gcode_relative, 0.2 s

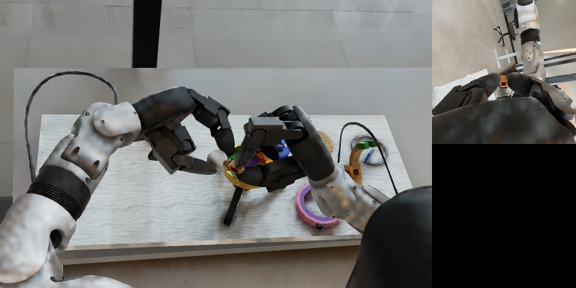R 255 68 237, -31 92 -25, 24 33 91, 9, tips -18 91 121, -16 107 113, -53 60 56. L 272 87 226, -58 -73 -36, 76 -65 9, 24, tips 2 66 127, 2 98 130, 42 40 58. Camera -135 202 780, 61 -16 -78, -8 -99 14

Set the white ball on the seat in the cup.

T1 G91 G1 X0.3 Y-0.3 Z0.5 A0.2 B0.1 C0.1 S0.0
T2 G91 G1 X-0.3 Y0.0 Z0.6 A-0.2 B-0.1 C-0.2 S0.0
